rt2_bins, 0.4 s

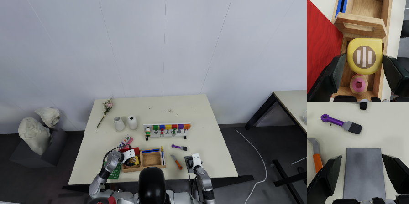R 254 -274 63, 75 6 -66, 10 -100 2, 63. L 257 137 102, 11 -58 -80, -98 -21 2, 56. Camera -54 -19 1076, 65 0 -76, -4 -100 -3

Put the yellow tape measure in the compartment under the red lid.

0 124 124 125 131 135 126 57 128 128 128 128 128 128 208
